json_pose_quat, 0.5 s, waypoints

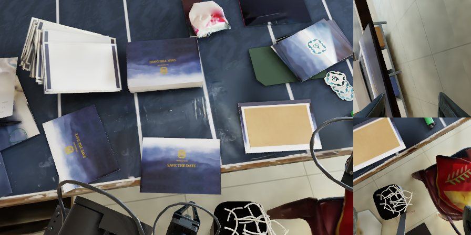R 273 -283 306, 46 -2 -89, -2 -100 1, 98. L 137 12 -3, 84 -2 -54, -54 2 -84, 50. Camera 1 9 915, 38 13 -92, 34 -94 1
{"right": {"position": [0.273, -0.283, 0.306], "rotation": [0.008, 0.971, -0.007, 0.239], "gripper": 0.098}, "left": {"position": [0.137, 0.012, -0.003], "rotation": [0.336, -0.610, 0.630, -0.345], "gripper": 0.050}}

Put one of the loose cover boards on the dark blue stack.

{"left": {"position": [0.141, 0.013, 0.003], "rotation": [0.344, -0.609, 0.623, -0.351], "gripper": 0.049}}
